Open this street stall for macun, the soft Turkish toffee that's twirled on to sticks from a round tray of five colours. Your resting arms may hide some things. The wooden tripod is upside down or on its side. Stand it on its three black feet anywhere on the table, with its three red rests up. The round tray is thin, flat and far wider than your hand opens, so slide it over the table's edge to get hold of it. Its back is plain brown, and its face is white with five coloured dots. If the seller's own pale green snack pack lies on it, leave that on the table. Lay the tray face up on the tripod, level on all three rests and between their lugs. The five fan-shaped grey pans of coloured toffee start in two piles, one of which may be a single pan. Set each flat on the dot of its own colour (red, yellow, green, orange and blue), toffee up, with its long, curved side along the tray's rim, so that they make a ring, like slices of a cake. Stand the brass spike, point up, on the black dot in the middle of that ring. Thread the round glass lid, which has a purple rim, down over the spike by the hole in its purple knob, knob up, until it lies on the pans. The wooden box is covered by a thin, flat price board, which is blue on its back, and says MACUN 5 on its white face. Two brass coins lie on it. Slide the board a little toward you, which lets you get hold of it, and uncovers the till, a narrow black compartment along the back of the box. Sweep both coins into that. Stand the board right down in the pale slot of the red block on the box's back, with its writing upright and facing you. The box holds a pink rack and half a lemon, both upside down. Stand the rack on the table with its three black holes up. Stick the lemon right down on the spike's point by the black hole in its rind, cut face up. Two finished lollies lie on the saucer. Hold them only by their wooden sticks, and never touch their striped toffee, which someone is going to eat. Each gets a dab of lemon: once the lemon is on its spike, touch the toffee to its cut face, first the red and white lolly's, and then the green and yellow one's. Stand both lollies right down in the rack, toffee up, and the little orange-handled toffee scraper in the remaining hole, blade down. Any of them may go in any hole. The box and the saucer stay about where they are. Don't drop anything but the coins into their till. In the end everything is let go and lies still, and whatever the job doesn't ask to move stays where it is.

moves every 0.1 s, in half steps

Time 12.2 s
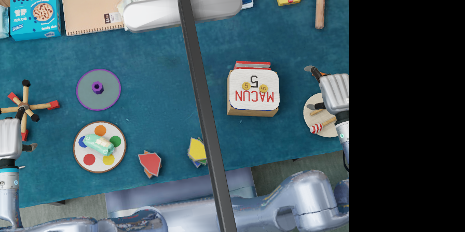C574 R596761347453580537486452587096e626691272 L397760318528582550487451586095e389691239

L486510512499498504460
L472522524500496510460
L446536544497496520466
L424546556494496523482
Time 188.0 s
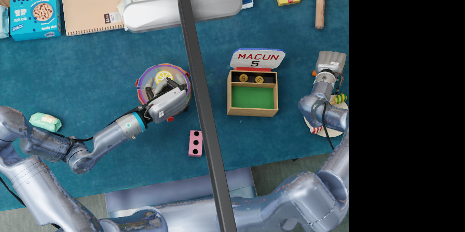C574 R622802374500600499530501595015e608703301 L492737345489551586599499513059e416674294

R494460497501496508490
R492446497504494515490
R469438481504492523490
R440436468505490533490
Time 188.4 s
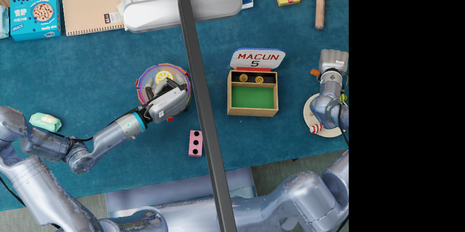C574 R616792370484599500526504597015e614693296 L492737345489551586599499513059e416674294

R426436459506490536490
R422438455509492534490
R413446453509492534490
R413450453509494534490
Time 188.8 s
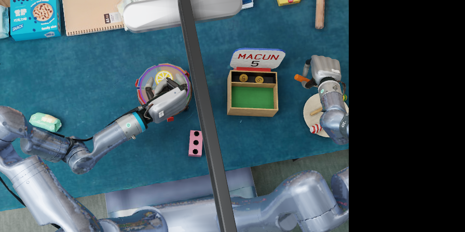C574 R600782362461592503520505598015e621684286 L492737345489551586599499513059e416674294

R411454453511494534490
R413456453511494532490
R411460451509494532490e513508458
R407464450511494532490
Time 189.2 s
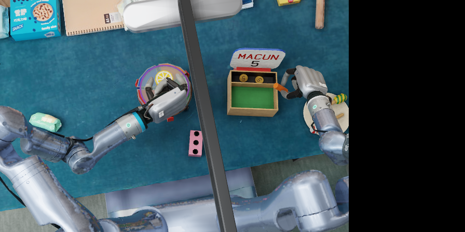C574 R578773350436577507514503599015e625685275 L492737345489551586599499513059e416674294

R405470450511494532490
R405474450509494534490
R407478450509494534490
R405482448506494536490
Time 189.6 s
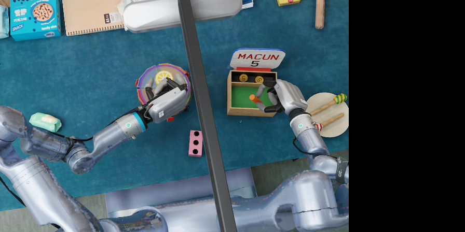C574 R558768339418557508510500600015e626696264 L492737345489551586599499513059e416674294

R403490447506492536490
R402496445506490536490
R404508444504490535490e476572472
R406514446504488535490e470570485
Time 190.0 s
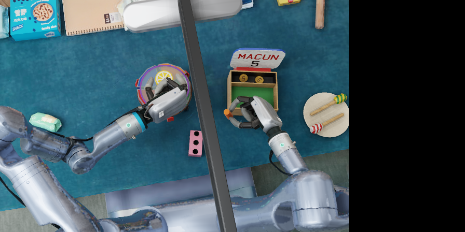C574 R537768327405532503503499600015e622711257 L492737345489551586599499513059e416674294

R409524448502488535490
R411532451500486535490
R424540457499486532490
R435542463499488528490
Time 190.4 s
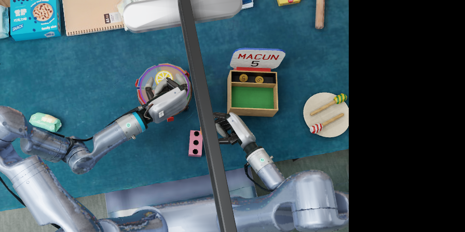C574 R521774319400507496496501600015e614724257 L492737345489551586599499513059e416674294

R461538477502492514490
R482532489503494505490
R498516500
hold
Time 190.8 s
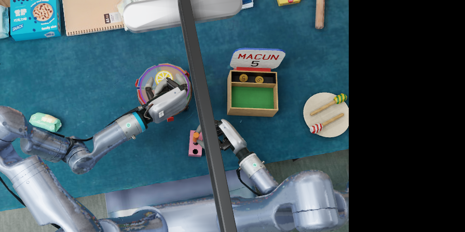C574 R516781315400500492492501600015e609731260 L492737345489551586599499513059e416674294

R500496502
R500496502
R502496502
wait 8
R502500498506502501490
R507500497512502500490
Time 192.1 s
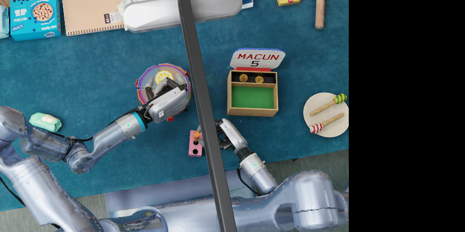C574 R516780316400500492492497600015e608731260 L492737345489551586599499513059e416674294

R505502495508500499490
hold
hold
hold
R498502498498500502490
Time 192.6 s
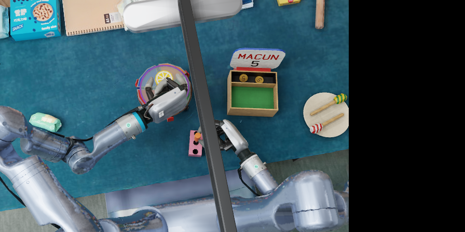C574 R517780315400500492492495600015e608731260 L492737345489551586599499513059e416674294

R496502497497500504490
R498506500
R498510500
R498512500
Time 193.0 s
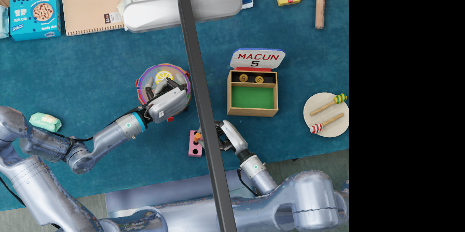C574 R517781315400499492492496600015e607732260 L492737345489551586599499513059e416674294

R498514500
R498516500
R498516500
R498522498
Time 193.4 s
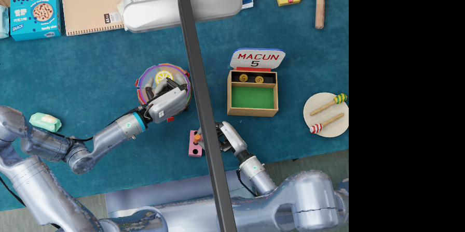C574 R517785315400499492492496600015e605734260 L492737345489551586599499513059e416674294

R498530500
R498526500
R498518500
R498508500
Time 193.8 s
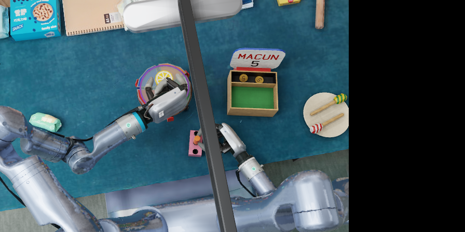C574 R517789315400499492492496600015e602736261 L492737345489551586599499513059e416674294

R496502497
R498502498
hold
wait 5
R498502500498500500522
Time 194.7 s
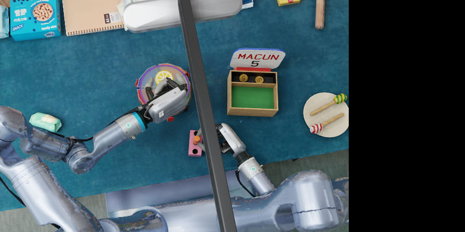C574 R517789315400499492492496600015e602737261 L492737345489551586599499513059e416674294

R500502500498500500522
R502502500500500500512
hold
hold
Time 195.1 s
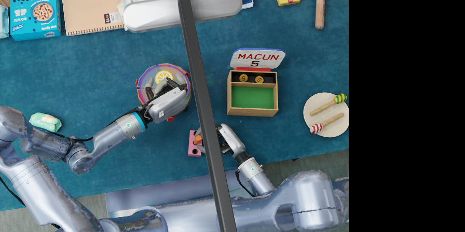C574 R517790315400499492492496600025e602737261 L492737345489551586599499513059e416674294

hold
hold
R514498502 L482490497
R526500502 L463482494
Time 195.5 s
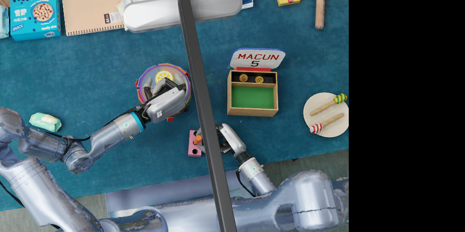C574 R517789315400498492492496600025e602736261 L491736344490550586599499512059e415672293

R548502504503500494495 L431470489
R558500506504500490495 L410458483
R572496508512500476500 L397454485
R578492507521502461500 L397454485
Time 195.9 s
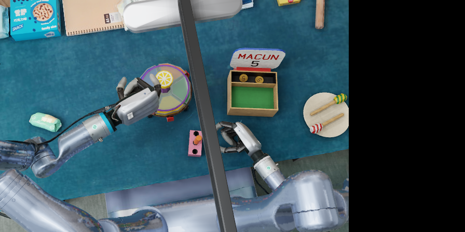C574 R528790316401508492491492599025e608731261 L475727341491551585599498511059e408660281

R587490510521504457500 L418464492
R590488509519502457500 L440474496
R594488507518500454500 L470488497
R594486507516500454500 L488496502
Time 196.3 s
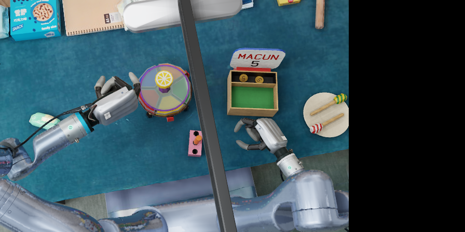C574 R549787318411545498486479597025e619717257 L462722339489551586599499513059e407653273

R596486510514500454500
R596484510511500455500
R600486510510500455500
R600486510510500453500
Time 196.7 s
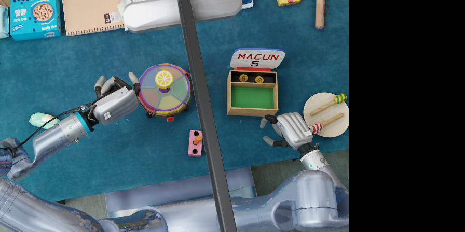C574 R569783320432573503477475594025e625703255 L462722339489551586599499513059e407653273

R600488510510498453500
R600488510508498455500e511438506
R601492513508498455500e509446508
R597492514508496455500
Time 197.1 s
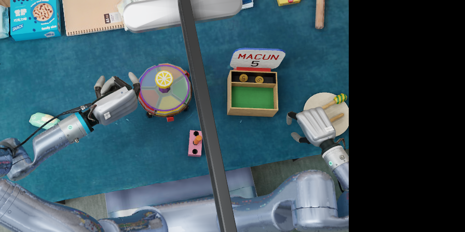C574 R589781322460591507467478592025e627692255 L462722339489551586599499513059e407653273

R596498518510496453500
R599506516510498451500
R593518515510498451500
R588524519510500453500
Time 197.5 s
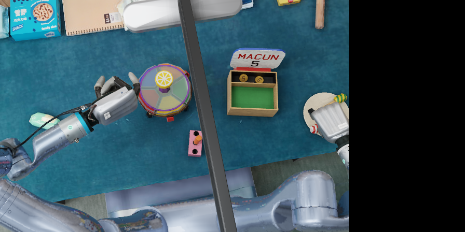C574 R608783326495599515457484589025e627690254 L462722339489551586599499513059e407653273

R574538520511502455500
R566546519513502458500
R544544513509504471500
R529536511508504479500
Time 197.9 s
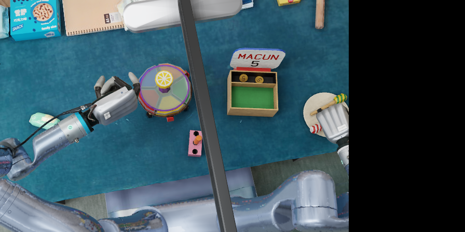C574 R620792330522595523455490589025e625700252 L462722339489551586599499513059e407653273

R513518508504502488500
R504504503
R504498503
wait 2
R507510505
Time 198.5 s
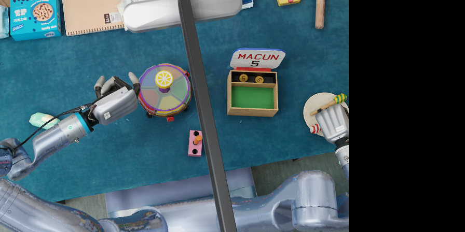C574 R621794330525594523455490589025e624704252 L462722339489551586599499513060e407653273

R511522510
R507526509
R505526509
R505522507
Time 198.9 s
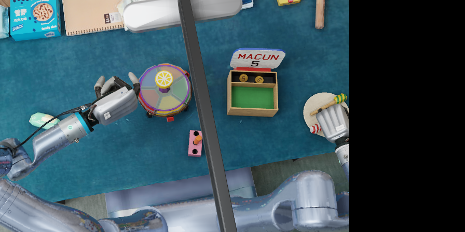C574 R623799332525594523455490589025e623708254 L462722339489551586599499513060e407653273

R501516504
R500508502
hold
R498500502500500500476
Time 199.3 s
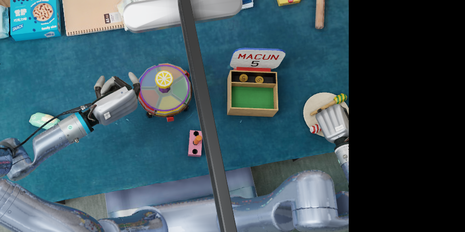C574 R624800332526594523455490589017e622710254 L462722339489551586599499513060e407653273

R498500502500500500476
R500500502500500500495
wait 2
R500486500
R500472500
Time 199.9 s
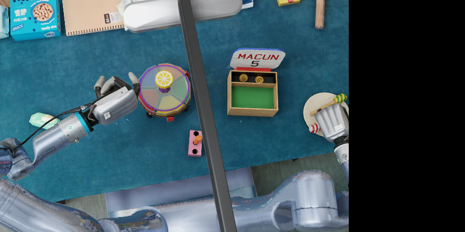C574 R623798333525594524455490589009e623707255 L462722339489551586599499513060e407653273

R501452508495502503496
R497440516491502507496
R480418535484502510496
R462408548478500511496
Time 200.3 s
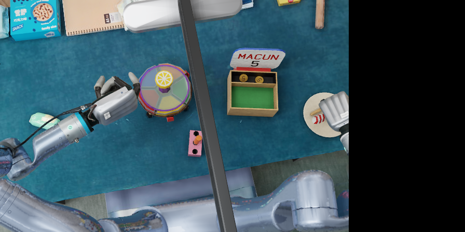C574 R621787336521596516457494590008e627694256 L462722339489551586599499513060e407653273

R458422548483498507496
R466448531487498504496
R482478511493500503496
R495492505
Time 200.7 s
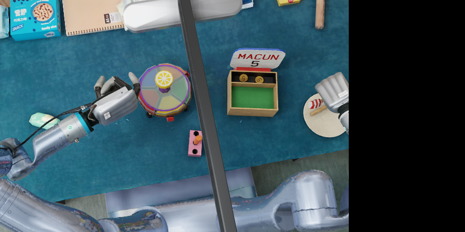C574 R614775344517598509456500590008e627679262 L462722339489551586599499513060e407653273

hold
hold
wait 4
R488488508496500499496
R477474516494500501496
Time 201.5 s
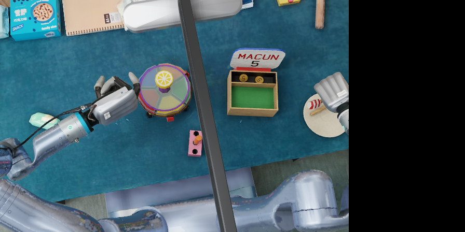C574 R613774344517598506456502590008e626676263 L462722339489551586599499513060e407653273

R451448537493498503496
R436434546492496501496
R418428551494496501496
R415434547494496501496
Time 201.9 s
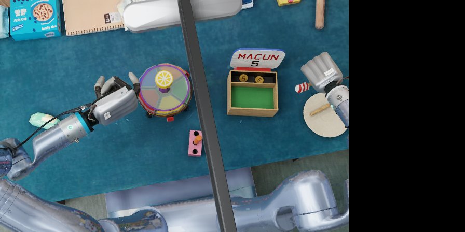C574 R602763352518598502454506589008e623666270 L462722339489551586599499513060e407653273

R405438545494496501496
R403438545496496497496
R395438545500494498496
R393440547503494496496
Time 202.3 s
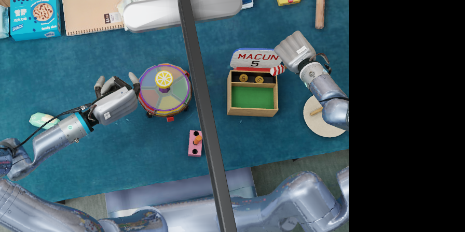C574 R581751361519598500451510586008e613654285 L462722339489551586599499513060e407653273

R385444544505492497496
R382446541505492497496
R378454537507492495496
R375460534511492496496
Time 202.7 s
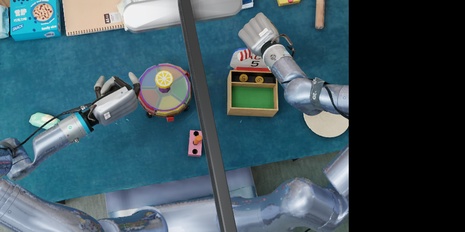C574 R554740370524597505445509583008e596649299 L462722339489551586599499513060e407653273

R374468526515490496496
R373474521517488495496
R372486511521486495496
R374492503525486498496
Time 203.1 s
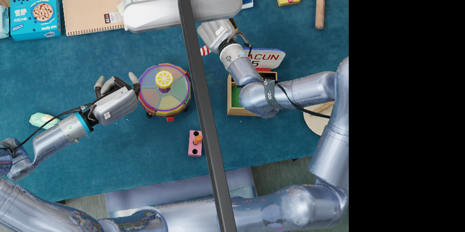C574 R528736373526595520437501578008e578655312 L462722339489551586599499513060e407653273

R380508490528484501496
R386518481532484501496
R410532469532486503496
R429536464531486507496
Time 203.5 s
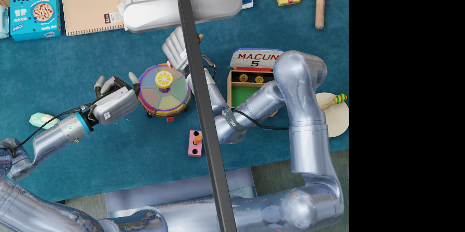C574 R506742367520588542429484569008e559672321 L462722339489551586599499513060e407653273

R458536471523490506496
R473530479515494505496
R489524492510498502496
R498526500
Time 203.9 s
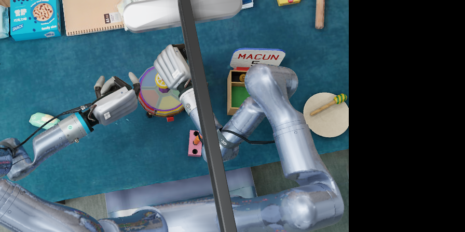C574 R501749363517585550426477564008e551686321 L462722339489551586599499513060e407653273

R503518505
R502512502
R502508502
R502504500
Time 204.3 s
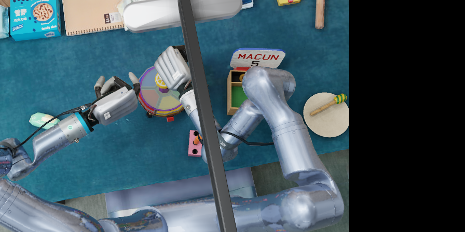C574 R501751364516584551427476564008e550688321 L462722339489551586599499513060e407653273

hold
hold
R502488500
R502474500
R500464502496496510496
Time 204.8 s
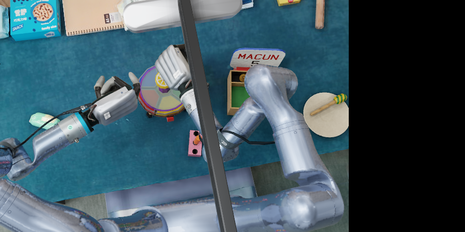C574 R501748363516585550427476564008e553686321 L462722339489551586599499513060e407653273

R498464502493490519496
R511482486485486532496
R519500469477482541496
R528520452473484540496
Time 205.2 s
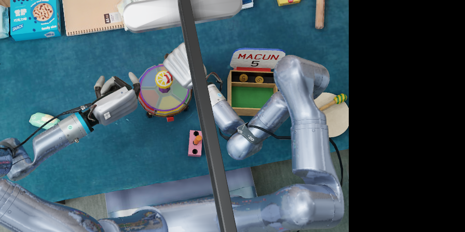C574 R503746358488592538428466560008e568683322 L462722339489551586599499513060e407653273

R532528442469488539496
R533538435466490537496
R533540437464492533496
R529546436463492530496
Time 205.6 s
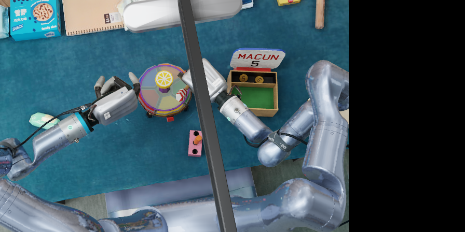C574 R509753346463592514433463564008e584687319 L462722339489551586599499513060e407653273

R528546440461492530496
R528550444459492528496
R525550447460492524496
R520550451456492521496
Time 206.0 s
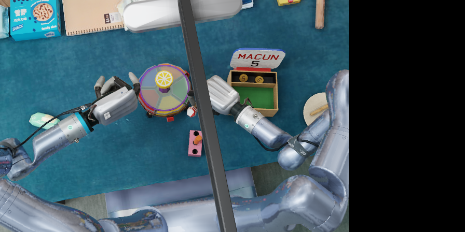C574 R513764332440578479438472573008e595690314 L462722339489551586599499513060e407653273

R517550456454492521496
R514550464455494517496
R510552465453494515496
R503544472455494515496
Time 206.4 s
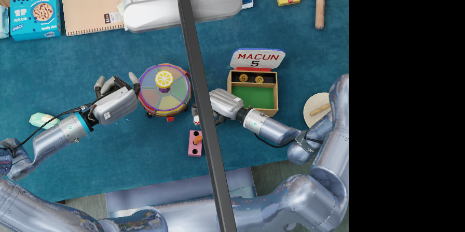C574 R515774325431554452439491579008e597693312 L462722339489551586599499513060e407653273

R502542478458494511496
R500536486475496506496
R499534492492496501496
R499518496e487514504
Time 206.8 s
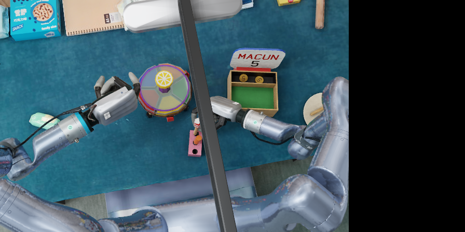C574 R515781322430542443437502578008e595697313 L462722339489551586599499513060e407653273

R500508500
R499498504
R499496504
R500496502
R500496502
R499496504
R497496504
R498496502
R500496502
R500496502
R499496504
R499496504
R501496506507502497496
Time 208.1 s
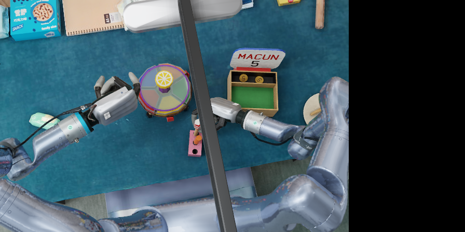C574 R516782322431543443437502578008e594697313 L462722339489551586599499513060e407653273

R503496509513504492496
R501494508509504495496
R499494506
R501496506
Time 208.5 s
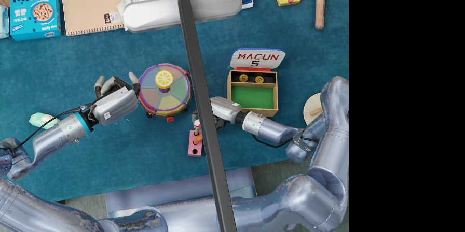C574 R516782322431548446438501579008e595697313 L462722339489551586599499513060e407653273

R501496504
R499496504
R499496504
R499496504
R499496504
R499496504
R499496504
R500498502
R500498502
hold
R500498500
R502498500498500500496
R502504500
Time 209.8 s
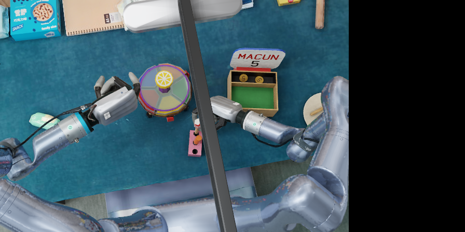C574 R516781323431548446439500579008e595697313 L462722339489551586599499513060e407653273

R500512500
R501518496
R501520496
R501526496
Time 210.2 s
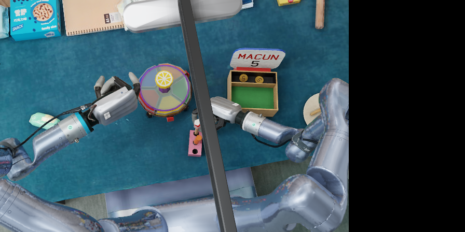C574 R516784323431548446439500579008e594699313 L462722339489551586599499513060e407653273

R500534498
R501528496
R501520496
R501510496
